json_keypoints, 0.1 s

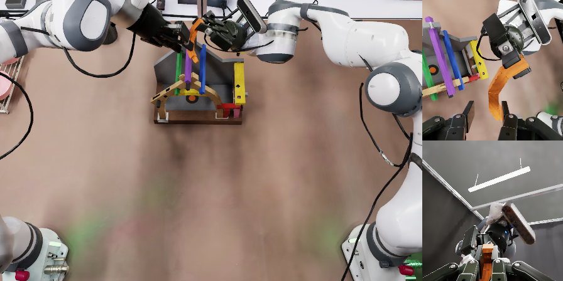R 478 11 486, -39 63 67, 89 44 10, 14. L 431 55 458, 13 -60 -79, -32 -78 54, 39. Camera -188 0 1147, 45 -2 -89, -1 -100 1
{"right": {"points": [524.5, -64.4, 405.4, 462.9, 3.8, 484.4, 493.0, 18.6, 487.9]}, "left": {"points": [415.9, 127.2, 552.3, 421.8, 32.1, 473.6, 441.0, 78.1, 441.7]}}

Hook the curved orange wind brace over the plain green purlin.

{"right": {"points": [524.5, -64.4, 405.5, 468.9, 6.7, 485.2, 486.8, 15.6, 487.3]}, "left": {"points": [421.4, 117.1, 552.9, 429.3, 20.9, 475.5, 449.0, 67.0, 443.3]}}
